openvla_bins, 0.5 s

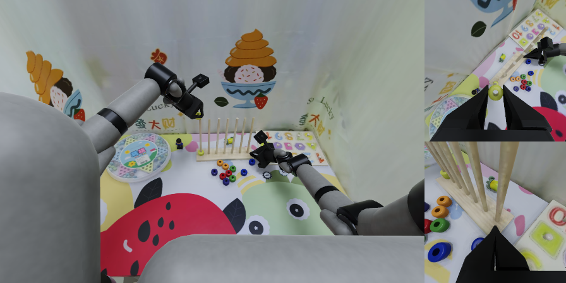R 179 58 856, -57 1 82, 70 -52 49, 0. L -51 -104 707, 41 28 87, 70 51 -50, 28. Base. Camera 682, 0 -69 -72

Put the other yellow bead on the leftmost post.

128 128 128 128 128 128 0 128 131 133 128 128 128 0 128 128 128
